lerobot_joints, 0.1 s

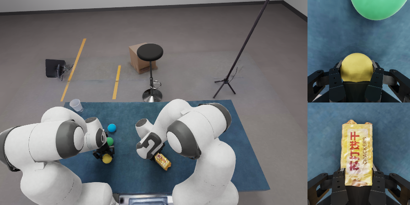R joints 4 15 28 -151 -18 142 139, 272 -68 23, -26 -25 -93, -71 71 0, 41. L joints 4 4 1 -163 -7 147 -49, 269 264 33, -33 -10 -94, 28 -96 0, 49. Camera -90 -65 1069, 62 1 -79, -2 -100 -3
{"right_j1.pos": 4.4, "right_j2.pos": 14.8, "right_j3.pos": 28.1, "right_j4.pos": -150.8, "right_j5.pos": -18.2, "right_j6.pos": 141.5, "right_j7.pos": 139.3, "right_grip.pos": 48, "left_j1.pos": 3.9, "left_j2.pos": 4.2, "left_j3.pos": 0.8, "left_j4.pos": -162.8, "left_j5.pos": -7.5, "left_j6.pos": 147.1, "left_j7.pos": -49.3, "left_grip.pos": 58}

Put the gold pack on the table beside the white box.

{"right_j1.pos": 4.3, "right_j2.pos": 14.5, "right_j3.pos": 28.3, "right_j4.pos": -150.8, "right_j5.pos": -17.8, "right_j6.pos": 141.2, "right_j7.pos": 138.9, "right_grip.pos": 1, "left_j1.pos": 3.9, "left_j2.pos": 6.1, "left_j3.pos": 0.9, "left_j4.pos": -161.5, "left_j5.pos": -7.0, "left_j6.pos": 147.7, "left_j7.pos": -49.4, "left_grip.pos": 11}
